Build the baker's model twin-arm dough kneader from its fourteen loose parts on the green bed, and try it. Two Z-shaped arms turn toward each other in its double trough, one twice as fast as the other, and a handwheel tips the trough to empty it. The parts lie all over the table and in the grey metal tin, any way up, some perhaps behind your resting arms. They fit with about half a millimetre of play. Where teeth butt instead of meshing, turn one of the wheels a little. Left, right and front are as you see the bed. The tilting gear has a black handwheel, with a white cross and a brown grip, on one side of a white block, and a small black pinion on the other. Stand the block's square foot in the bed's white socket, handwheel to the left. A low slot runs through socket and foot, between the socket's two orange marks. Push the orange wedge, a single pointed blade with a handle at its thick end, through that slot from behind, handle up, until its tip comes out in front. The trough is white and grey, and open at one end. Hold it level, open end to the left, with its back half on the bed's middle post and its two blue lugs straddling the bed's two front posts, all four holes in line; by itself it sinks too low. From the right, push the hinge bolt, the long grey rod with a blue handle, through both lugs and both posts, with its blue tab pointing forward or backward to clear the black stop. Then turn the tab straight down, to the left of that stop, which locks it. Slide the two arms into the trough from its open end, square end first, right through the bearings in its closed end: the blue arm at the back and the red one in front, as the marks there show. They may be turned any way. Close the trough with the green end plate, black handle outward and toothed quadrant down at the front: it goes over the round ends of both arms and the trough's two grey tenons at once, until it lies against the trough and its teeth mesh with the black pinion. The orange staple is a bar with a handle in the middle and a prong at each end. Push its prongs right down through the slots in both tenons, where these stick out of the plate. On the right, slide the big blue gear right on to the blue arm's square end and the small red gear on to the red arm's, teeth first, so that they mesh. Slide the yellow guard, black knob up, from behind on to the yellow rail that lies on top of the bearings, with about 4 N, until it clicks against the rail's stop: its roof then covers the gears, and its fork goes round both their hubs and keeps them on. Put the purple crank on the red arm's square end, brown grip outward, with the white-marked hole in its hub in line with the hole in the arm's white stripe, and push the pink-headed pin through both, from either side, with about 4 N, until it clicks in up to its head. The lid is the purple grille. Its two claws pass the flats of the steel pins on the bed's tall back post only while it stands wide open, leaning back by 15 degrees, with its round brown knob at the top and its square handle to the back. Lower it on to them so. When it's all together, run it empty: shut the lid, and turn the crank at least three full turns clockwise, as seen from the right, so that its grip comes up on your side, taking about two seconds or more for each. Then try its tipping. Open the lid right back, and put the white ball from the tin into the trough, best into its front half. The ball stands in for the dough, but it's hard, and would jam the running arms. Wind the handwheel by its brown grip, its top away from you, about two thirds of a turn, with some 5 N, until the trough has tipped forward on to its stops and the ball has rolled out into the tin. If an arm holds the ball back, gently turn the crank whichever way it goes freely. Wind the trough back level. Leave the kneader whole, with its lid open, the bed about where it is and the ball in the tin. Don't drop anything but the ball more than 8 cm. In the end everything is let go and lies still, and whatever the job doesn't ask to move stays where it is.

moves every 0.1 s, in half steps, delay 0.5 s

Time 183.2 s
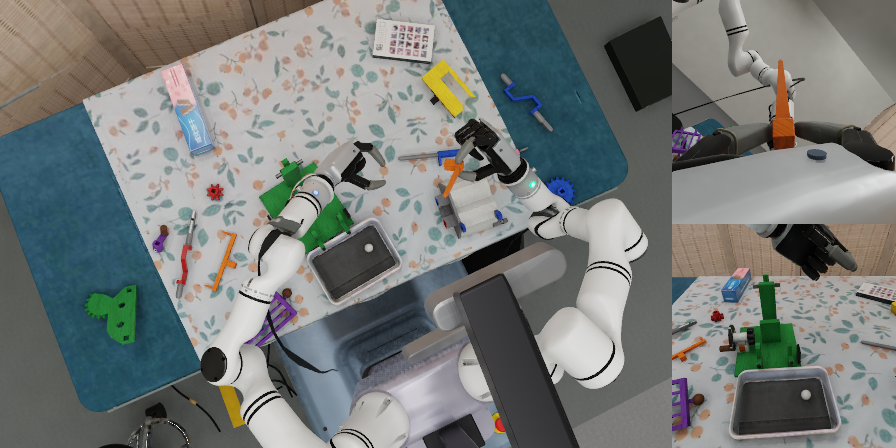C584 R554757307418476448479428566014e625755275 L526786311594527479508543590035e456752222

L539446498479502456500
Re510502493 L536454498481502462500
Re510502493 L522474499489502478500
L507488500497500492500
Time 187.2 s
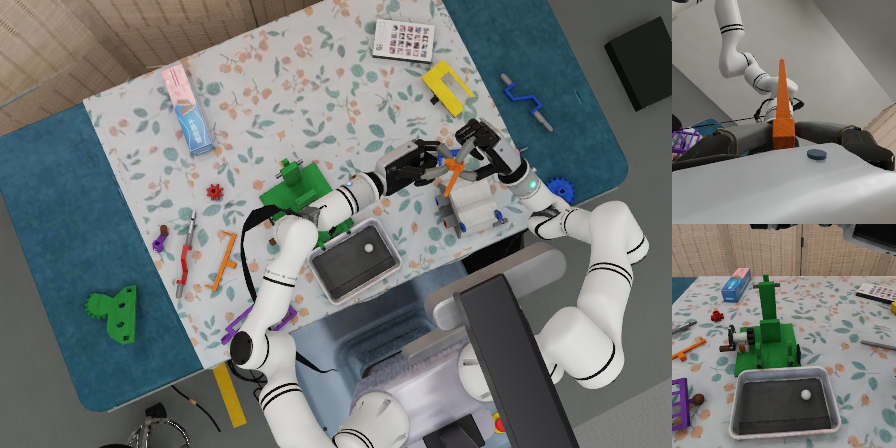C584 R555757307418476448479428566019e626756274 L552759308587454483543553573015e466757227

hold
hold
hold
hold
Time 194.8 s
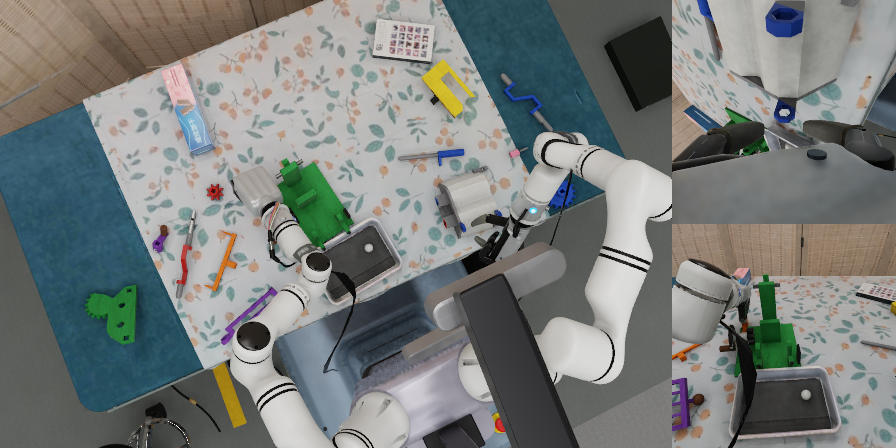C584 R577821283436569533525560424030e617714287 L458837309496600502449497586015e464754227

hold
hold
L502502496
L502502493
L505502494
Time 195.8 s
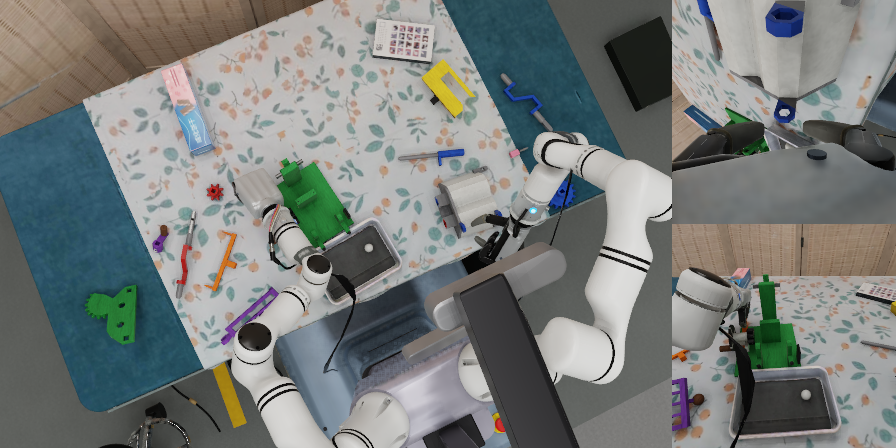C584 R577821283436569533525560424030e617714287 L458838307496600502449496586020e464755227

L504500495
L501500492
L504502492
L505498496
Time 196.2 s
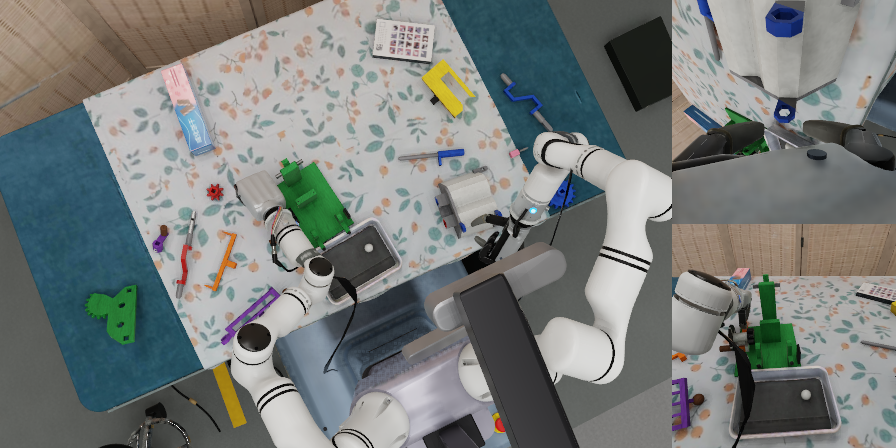C584 R577821283436569533525560424030e617714287 L459838306496600501449497586020e463755226

L505498494
L504500492
L504502492e499492506
L505500496e503492508
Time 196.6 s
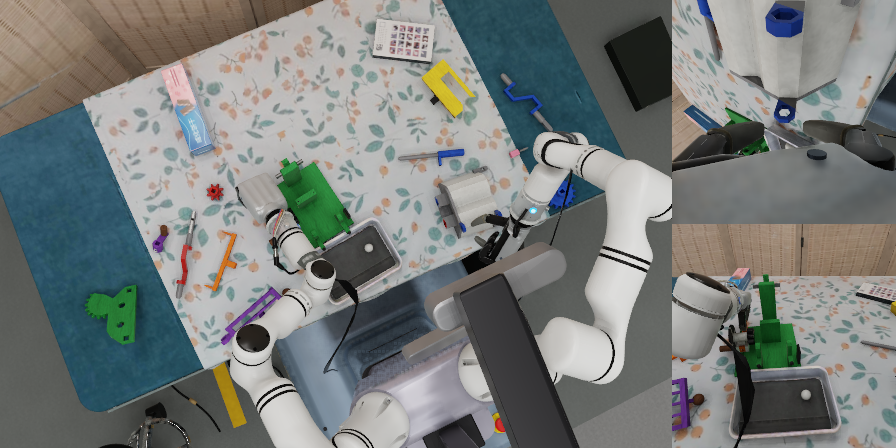C584 R577821283436569533525560424030e617714287 L460838305496600501449497586020e463755226

L506498495
L501500492
L504500492
L506500495
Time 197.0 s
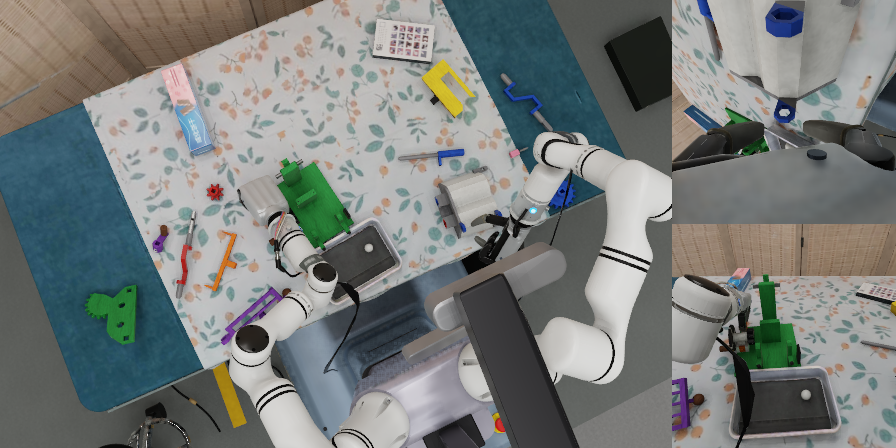C584 R577821283436569533525560424030e617714287 L461839303496600502449497586020e463755226

L505500494
L503502490
L506502491
L500500500
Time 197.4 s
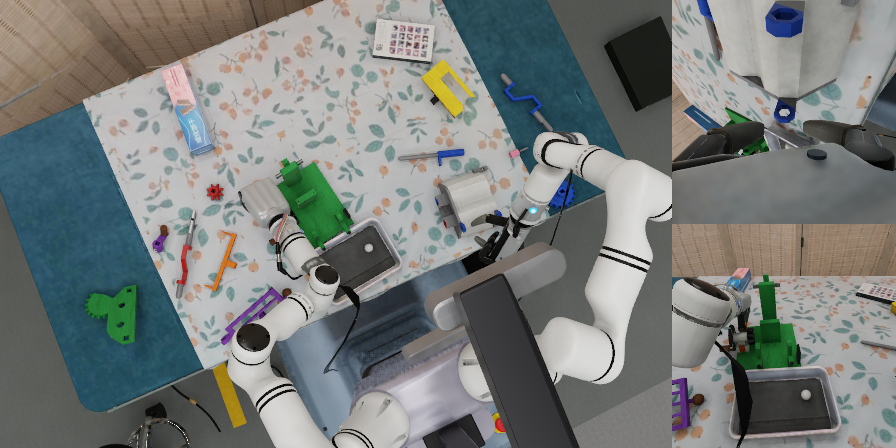C584 R577821283436569533525560424030e617714287 L462838302496600502449496586021e463754226

L500500500500500500500
hold
hold
hold
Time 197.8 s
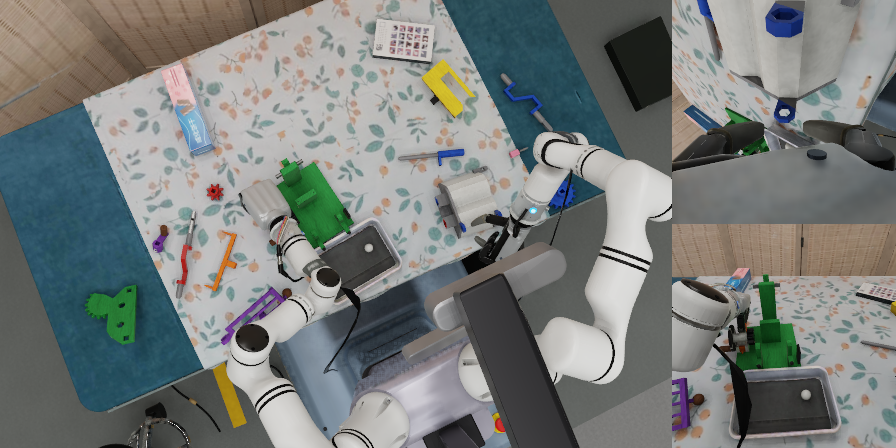C584 R577821283436569533525560424030e617714287 L462838301495600502449495586021e462754226

hold
hold
hold
hold
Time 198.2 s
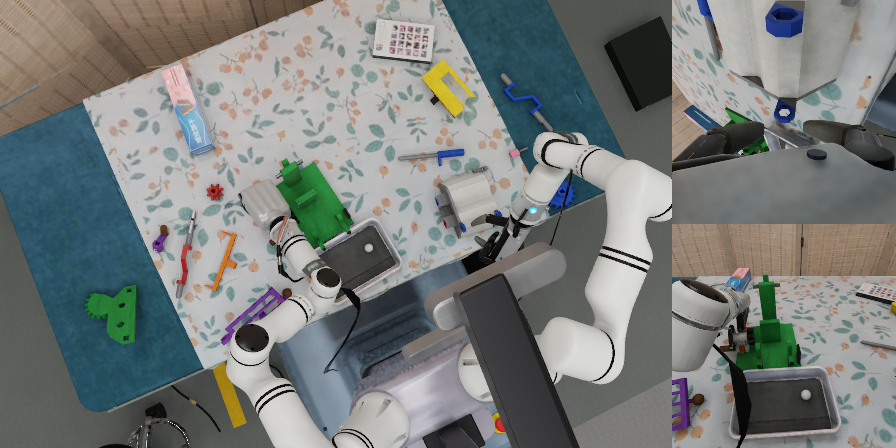C584 R577821283436569533525560424030e617714287 L462838302495600502449495586021e462754226

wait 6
L500500497
L501500494
L504502495
L506502495
L507502492
L500500500
L500500500
hold
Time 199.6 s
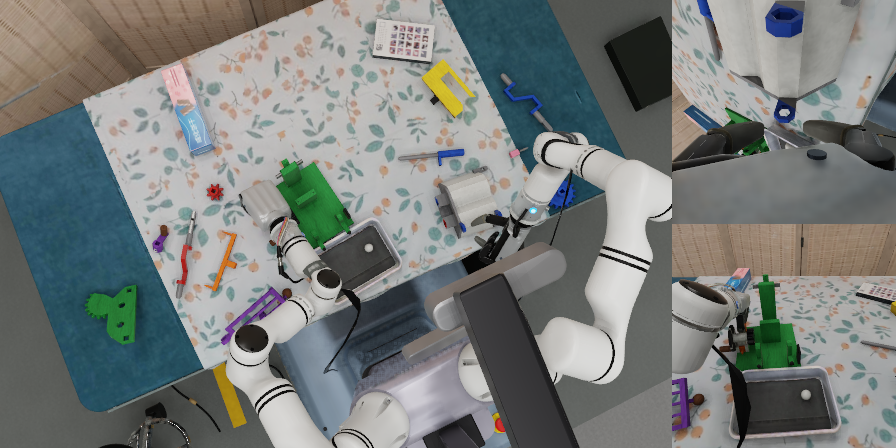C584 R577821283436569533525560424030e617714287 L462837301495600503449495586021e462755226

hold
hold
hold
R491510504
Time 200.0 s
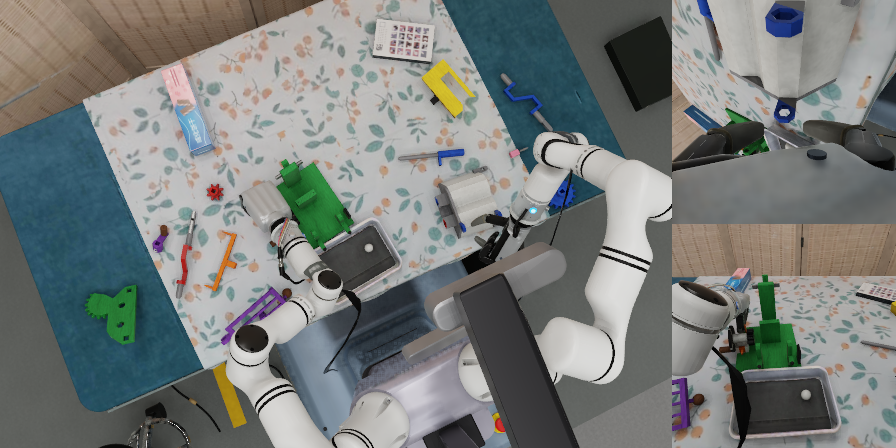C584 R577821283436569533525560424030e617714287 L462837301495600503449495586021e462755226

R483518508
R479518508
R486510505
R491508504
R489508506
R488510507
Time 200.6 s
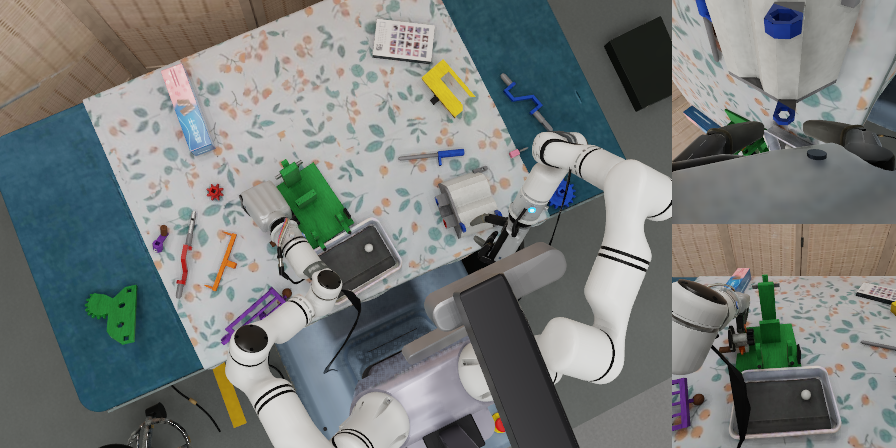C584 R576823284436569533525560424030e616715287 L462837301495600503449495586021e462754226

R488510504
R488510504
R488508504
R491504504
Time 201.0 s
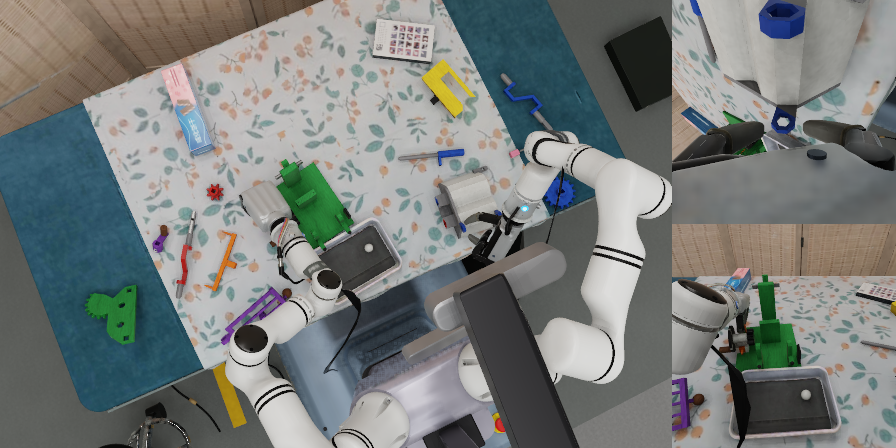C584 R574825285436569533525560424031e614718288 L462837301495600502449495586021e462754226

R494500502
R497498502500500500466
R498498501500500500466
R497500500500500500484
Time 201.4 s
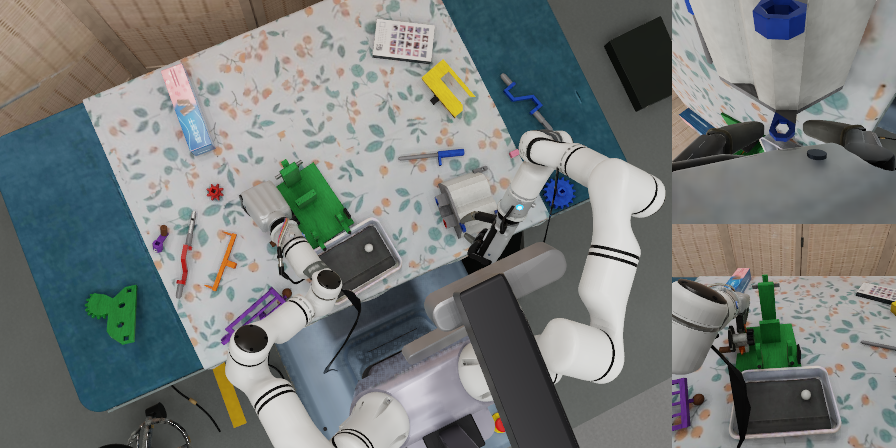C584 R572828286436569533525560424031e613720289 L462837301495600502449495586021e462754226

R497500500500500500484
R497500500501500502484
hold
hold
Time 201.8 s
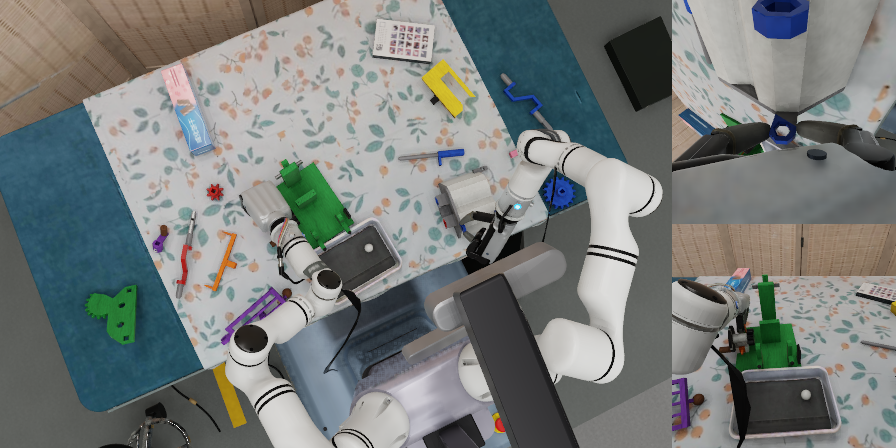C584 R572828286436569533525560424020e612720289 L462837301495600502449495586021e462754226

hold
hold
hold
hold
hold
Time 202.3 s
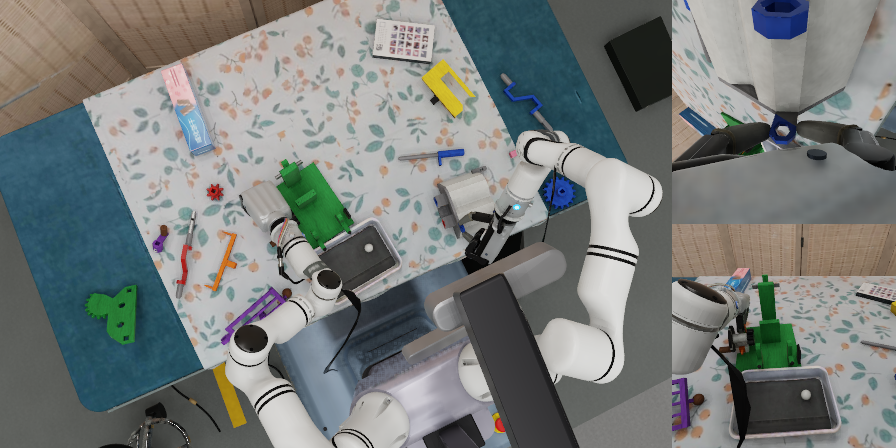C584 R572828286435569533525560424020e613720289 L462837301495600502449496586021e462754226

R500484500
R500470500
R498462501
R498460501
R498476501
R498490501
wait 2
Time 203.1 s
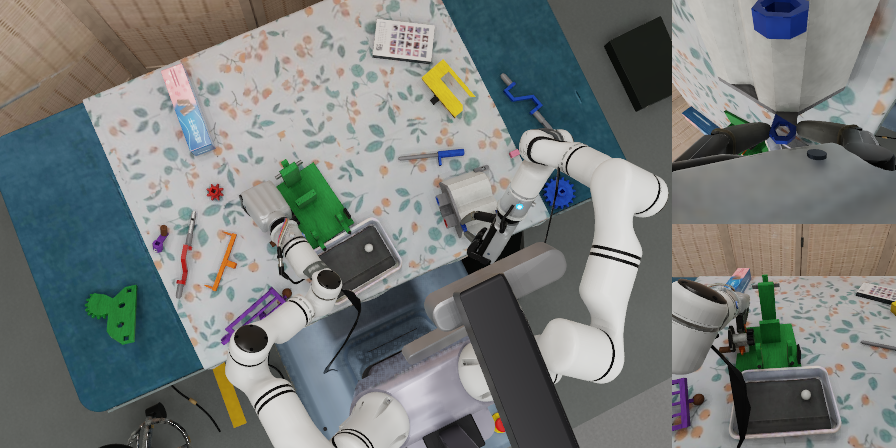C584 R572823286436569534525560424020e613717289 L462837301495600502449496586021e462754226

hold
hold
hold
hold
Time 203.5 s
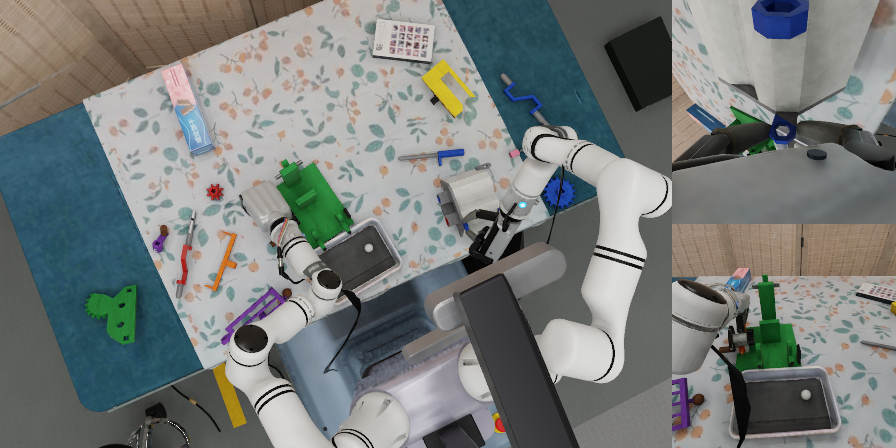C584 R572820286436569533525560424020e614714288 L462837301495600502449496586021e461753226

hold
L498482504
L495464506
L496446508
L495440506
L485444496496508511496
L475448486487520520500e467458492
L464440479479530528500e457440490
L461434475476534531500
L457418473473542538500
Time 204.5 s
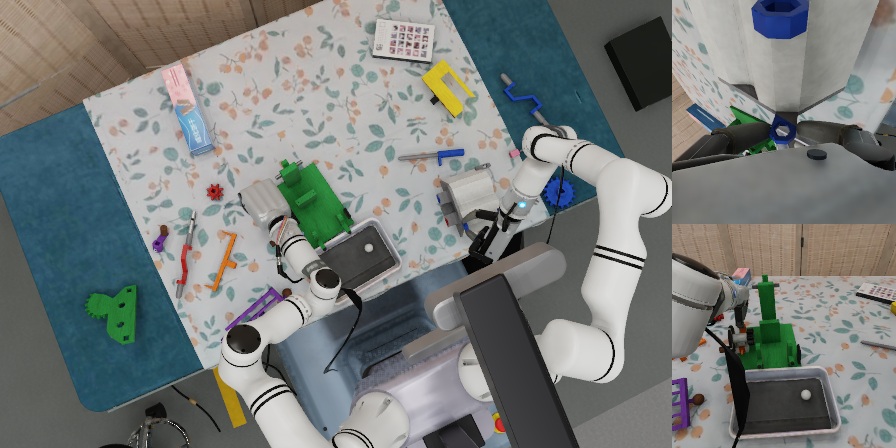C584 R572820286436569533525560424020e614714288 L463829301496600501450497586022e458748226

L454408469471546542500
L450394477475548546500
L450386483479548548500e479386458
L450380490482548549500e482392446
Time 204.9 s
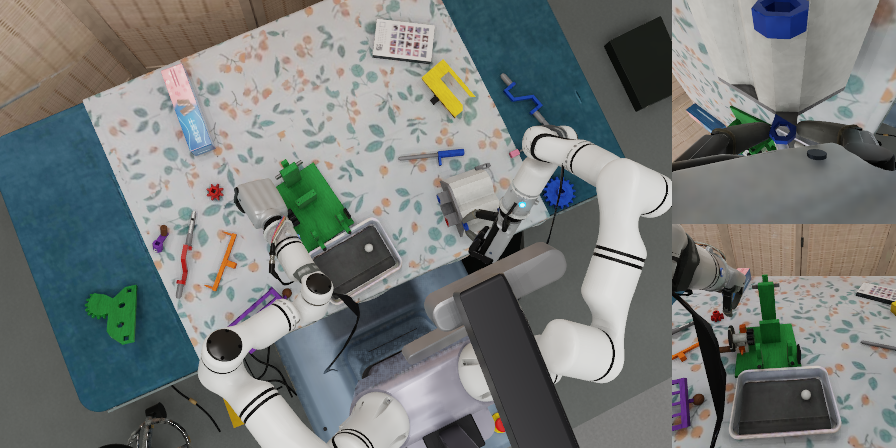C584 R572820286436569533525560424020e614714288 L457818296477597489469503595022e452736225

L451380492485546546500
L455396494489546551500
L459412496491546554500
L466430498492546556500
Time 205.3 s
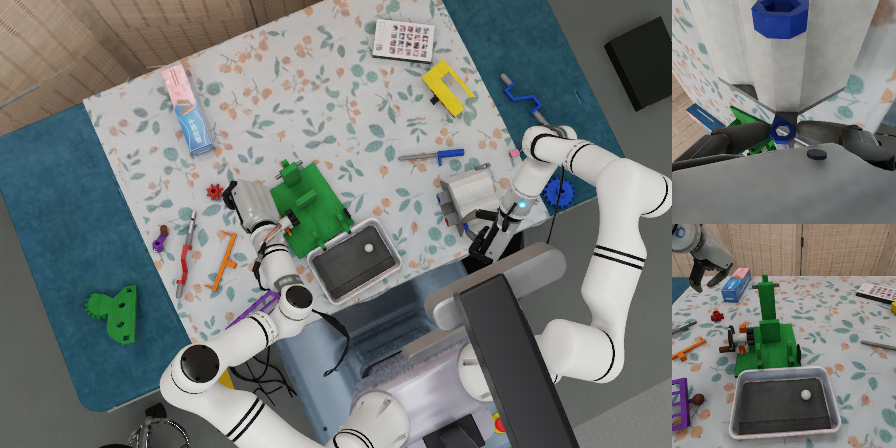C584 R572820286436569533525560424020e614714288 L448799290442580486501518598022e446714220

L466436501495546556500
R476462498493508508490 L470444497496544558500e488484454
R453422498488514517490 L473442498497542560500
R433392498483518528490 L486440495499540558500
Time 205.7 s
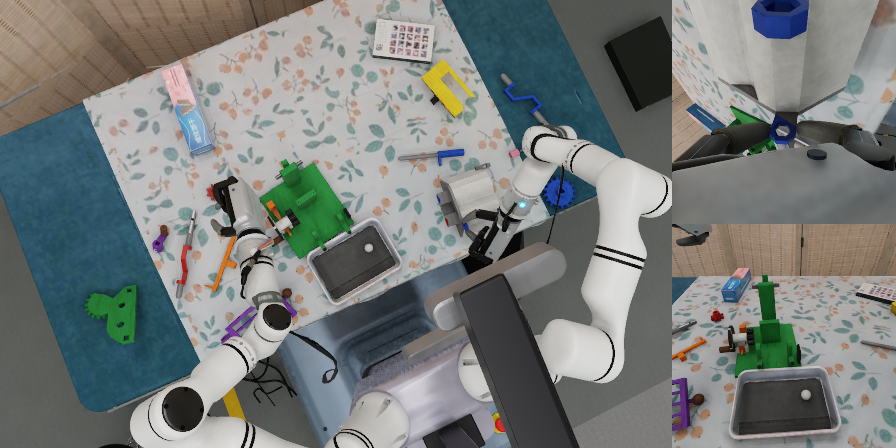C584 R572820286436569533525560424020e614713288 L439776289413548507526535590022e444696208

R429386496480522530490 L492434493501538562500
R420388493477526532490 L500436490503538563500
R412394493475526536490 L502438489503536563500
R400408493474530542490 L510458483503536563500
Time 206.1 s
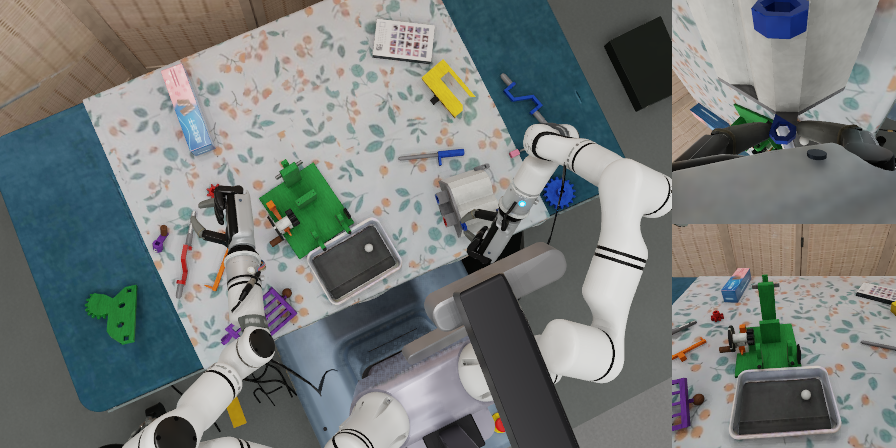C584 R567813286433567534518558421020e615712287 L434766288406515532535549580021e444691201

R390420493469534546490 L517476480503536563500
R381428492466536548490 L528506474501534564500
R380432493466536548490 L536524471504532565500
R380434490466536548490 L540540467504532562500e464568495
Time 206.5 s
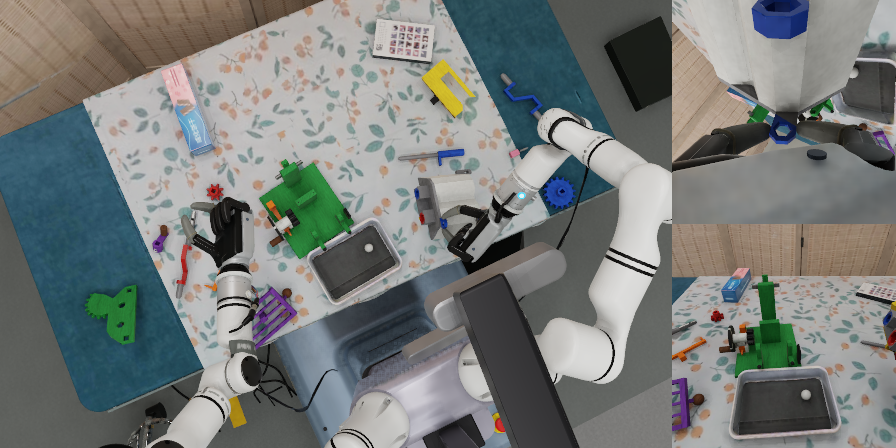C584 R550790285425555536492546412020e619709285 L434754286421476556531564570021e443689194

R380434490466536548490 L538540467504532562500e468564487
R379446489465536549490 L541548461501532562500
R377460490463536551490 L547556457503532563500
R386496488464532545490 L554566452503532563500
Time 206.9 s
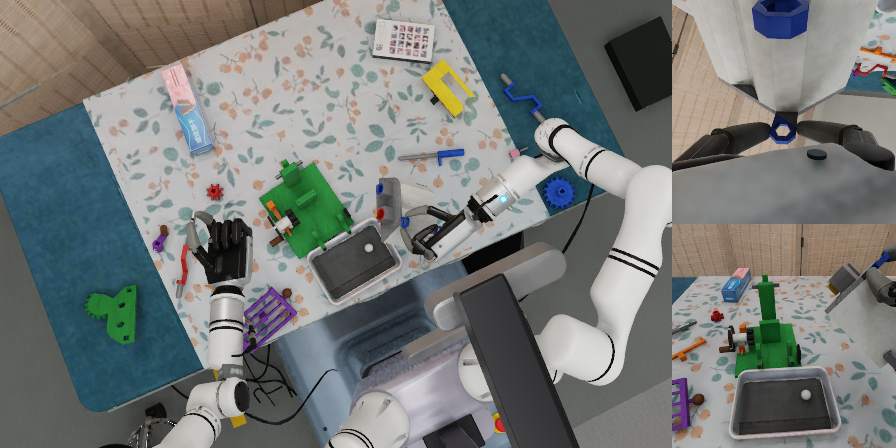C584 R527774283419538545459518411020e622718285 L440754282457445572514575565021e439693191

R395520487466528541490 L556572448501530562500
R410538490472524533490 L553570450502528556500
R423538491476520531490 L546564455503526550500
R456520491486510518490 L539550463503522543500
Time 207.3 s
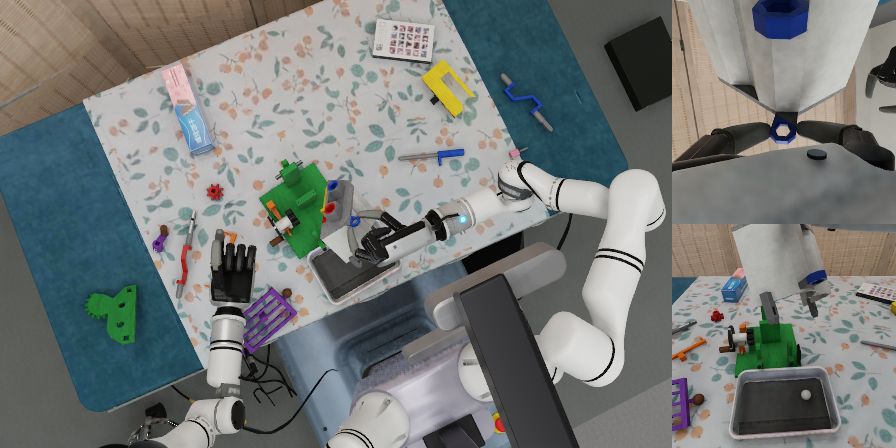C584 R502763282422520559437481424020e618740283 L450764274505435576493576565021e434706190

R484506489495502506490 L533542468502518536500
R500494497 L518520484502510519500
L504504495
L501496502
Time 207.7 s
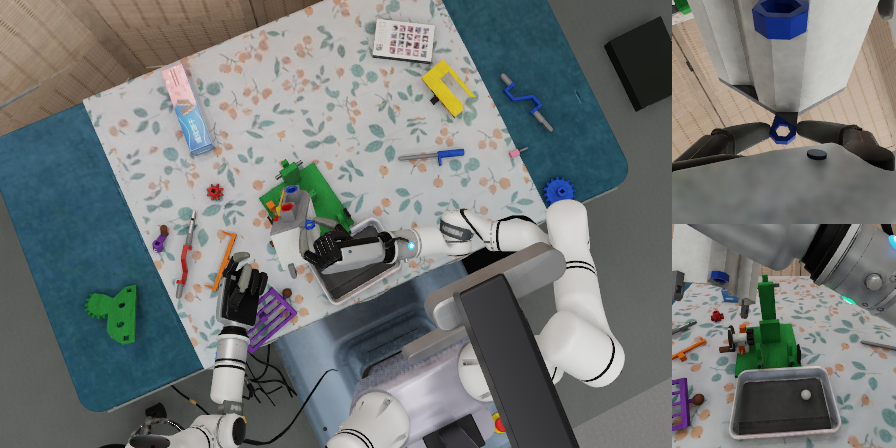C584 R484768281430514570434453442020e604767274 L461779264547446570476569569021e431718189

hold
hold
hold
hold
